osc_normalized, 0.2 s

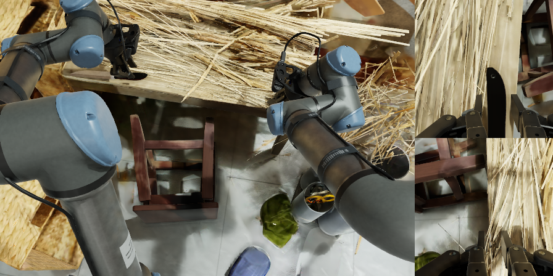R 669 -51 22, -1 42 -91, 100 1 0, 19. L 689 395 43, 3 -25 -97, -99 -12 0, 34. Camera 136 35 1010, 36 8 -93, 21 -98 0

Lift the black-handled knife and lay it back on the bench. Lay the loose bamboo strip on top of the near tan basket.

[0.000, 0.000, -0.023, 0.000, 0.000, 0.000, 0.55, 0.002, -0.003, -0.065, -0.005, -0.002, -0.003, 0.21]
